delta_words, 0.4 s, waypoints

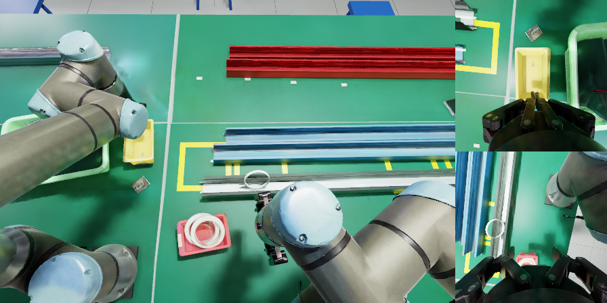R 97 577 32, 0 100 -1, 18 -1 -98, 88. L -302 663 378, 0 100 0, -99 0 -12, 4. Camera 755, 2 93 38, 100 -2 0

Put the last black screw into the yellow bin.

R right 0 tipaway 0 close 1 L right 6 down 2 near 14 ccw 1 close 3
